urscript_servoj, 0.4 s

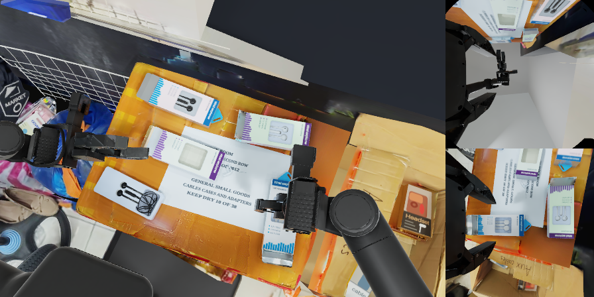R joints -110 -63 115 -112 -162 55 -65, 352 -240 80, 0 0 -100, 29 -96 0, 101. L joints -80 87 -118 -126 138 18 -48, 325 111 205, 36 -90 23, -10 21 97, 99. Camera 246 -118 1001, 19 9 -98, 44 -90 0
servoj([-1.9190, -1.0929, 2.0047, -1.9605, -2.8257, 0.9660, -1.1286]) # right
rq_move(17) # right
servoj([-1.4045, 1.5160, -2.0593, -2.2004, 2.4051, 0.3112, -0.8304]) # left
rq_move(20) # left

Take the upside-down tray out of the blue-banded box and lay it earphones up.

servoj([-1.9005, -1.0907, 2.0091, -1.9557, -2.7994, 0.9577, -1.1152]) # right
rq_move(18) # right
servoj([-1.3997, 1.5158, -2.0648, -2.2064, 2.4126, 0.3078, -0.8343]) # left
